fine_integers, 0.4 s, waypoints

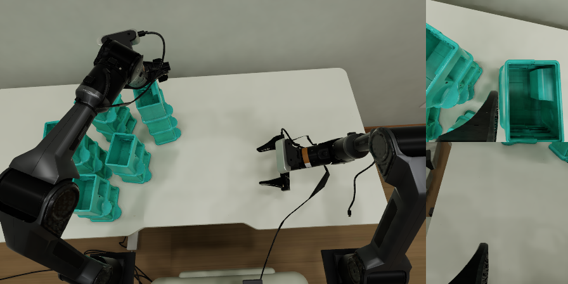R 278 -113 92, 0 86 -51, 100 0 0, 98. L 454 213 297, 48 13 -87, 28 -96 0, 87. Camera 25 8 852, 40 3 -91, -1 -100 -4
27751,-11292,9242,-15958,-15942,-9068,9842,45387,21338,29679,-29418,-4164,-7871,8736

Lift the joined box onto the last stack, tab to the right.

done
